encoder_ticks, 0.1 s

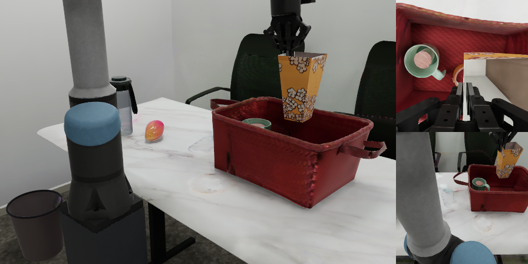R joints -217 -91 97 -101 -96 -35, 466 -221 321, -1 -14 -99, -4 -99 14, 5. Camera -435 -649 470, 73 59 -35, 63 -78 0
-426,1017,3149,903,953,1648,5

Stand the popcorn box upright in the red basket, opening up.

-427,1018,3150,901,954,1647,5
